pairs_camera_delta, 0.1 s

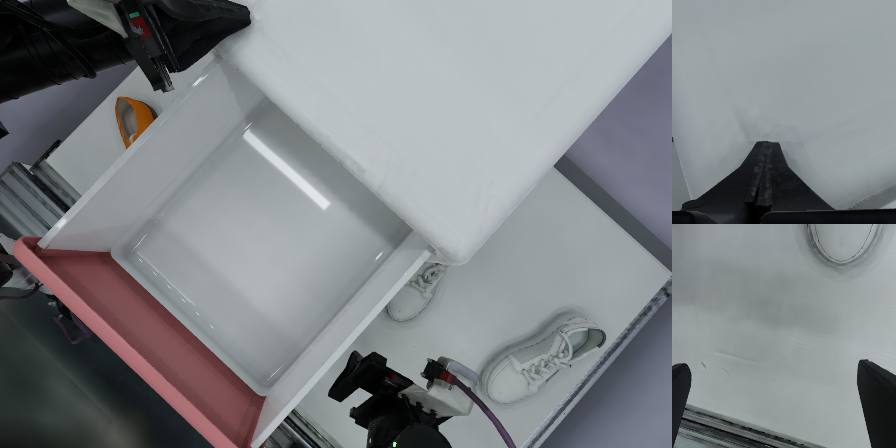R 65 205 598, 17 -56 81, 84 51 18, 86. L -88 -184 373, 91 -38 17, 39 92 -4, 0. Camera 870, 0 -6 -100

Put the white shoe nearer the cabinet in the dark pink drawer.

R: position x=+28 y=-22 z=+2 rotation rx=+1.0 ry=+0.9 rz=+0.3 grip=+1 | L: position x=+3 y=-2 z=+28 rotation rx=-3.4 ry=-4.0 rz=-0.2
